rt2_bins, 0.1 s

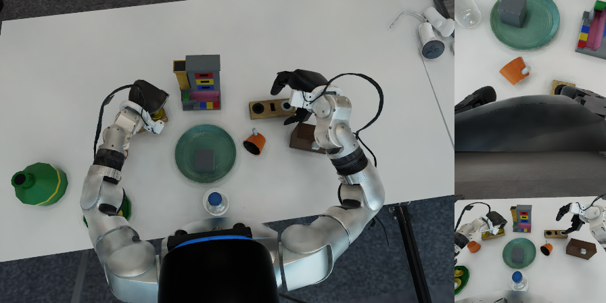R 332 -173 160, -13 56 -82, 98 21 0, 71, tips -28 40 122, -28 126 123, -53 48 55. L 409 163 49, 6 6 -100, 70 -71 0, 17, tips 23 69 120, 27 102 117, 58 47 55. Camera 61 -17 725, 29 -3 -96, -10 -100 0

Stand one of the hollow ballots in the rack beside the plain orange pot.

0 128 128 128 128 128 128 47 128 128 128 128 128 128 128 128 128 128 128 125 129 127 128 236 128 128 128 128 128 128 128 128 128
